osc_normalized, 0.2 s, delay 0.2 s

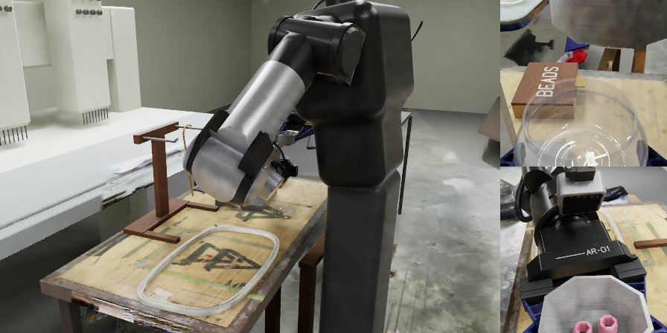R 200 -112 201, -3 98 -21, 100 3 0, 58. L 209 -76 116, 27 -94 -21, -96 -28 0, 72. Camera -344 993 497, 49 -82 -30, -86 -52 0

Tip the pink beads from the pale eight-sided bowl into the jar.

[-0.027, 0.031, -0.014, -0.002, -0.010, -0.022, 0.01, 0.000, 0.000, 0.000, 0.000, 0.000, 0.000, 0.39]
